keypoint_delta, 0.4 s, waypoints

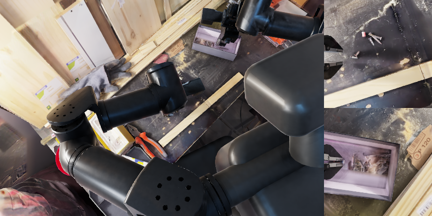R 240 922 537, -14 99 2, 16 0 99, 5. L 16 914 248, 2 100 0, 37 0 -93, 17. Camera 956, 0 96 27, 100 0 0

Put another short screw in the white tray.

R500485501498499484502500512 L508520502498500505501500497
